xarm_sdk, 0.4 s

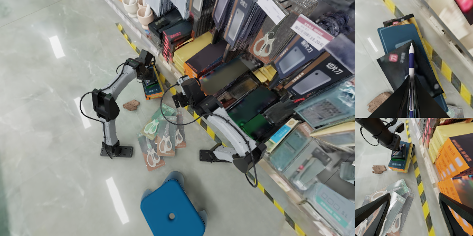R 279 -95 279, 62 37 -69, 51 -86 0, 97. L 473 139 148, 42 2 -91, 2 -100 -2, 9. Camera -112 -104 964, 35 4 -94, 5 -100 -3
right.set_servo_cartesian([279.5, -95.0, 279.4, -179.9, -46.6, 30.7])
right.set_gripper_position(843)
left.set_servo_cartesian([473.2, 138.6, 148.1, -179.0, -25.1, 0.7])
left.set_gripper_position(77)

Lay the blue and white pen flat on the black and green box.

right.set_gripper_position(850)
left.set_servo_cartesian([483.3, 139.2, 149.7, -179.3, -29.0, 2.4])
left.set_gripper_position(29)
